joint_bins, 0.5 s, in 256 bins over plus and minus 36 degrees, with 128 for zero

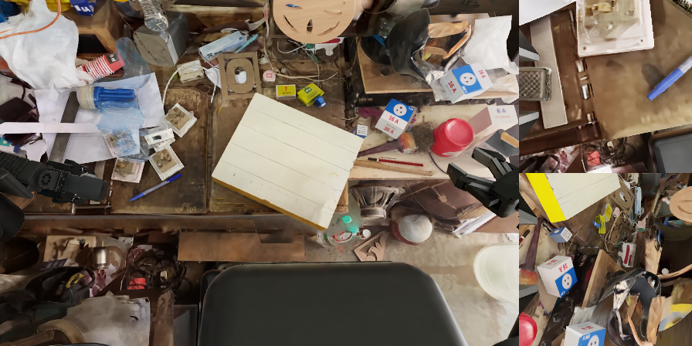R joints 26 -16 -41 -135 -4 45 64, 352 -383 174, 76 43 -48, 50 -87 1, 59. L joints 18 66 0 -99 -29 -5 -66, 346 473 14, 14 -3 -99, -96 23 -14, 49. Camera 151 37 792, 28 0 -96, 0 -100 0

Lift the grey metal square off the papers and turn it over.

140 126 134 126 112 112 118 139 126 128 126 129 128 127 128 0
